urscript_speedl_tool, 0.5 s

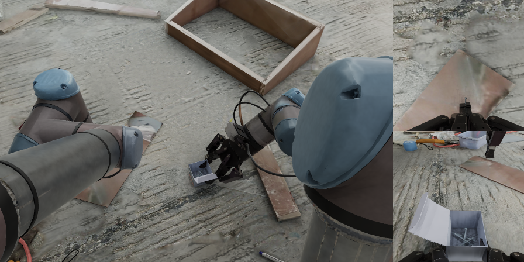R 27 741 442, -70 67 -23, -31 0 95, 47. L -267 717 438, 1 100 1, -96 1 -27, 2. Camera 759, 0 78 62, 100 0 0

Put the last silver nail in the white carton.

speedl(in_tool([0.000, 0.000, 0.000, 0.00, 0.00, 0.00]), a=5) # right
rq_move(119) # right
speedl(in_tool([0.077, -0.294, -0.026, 0.22, 0.09, -0.45]), a=5) # left
rq_move(254) # left
